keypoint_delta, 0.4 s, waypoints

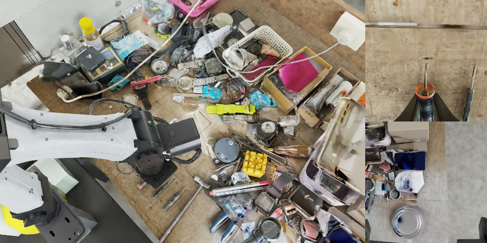R 300 446 -129, 31 89 33, 71 2 -71, 98. L -71 737 179, -1 100 1, 71 1 -70, 13. Camera 759, 0 92 38, 100 0 0

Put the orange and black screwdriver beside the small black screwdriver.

R500500500 L500500500507500493493500507
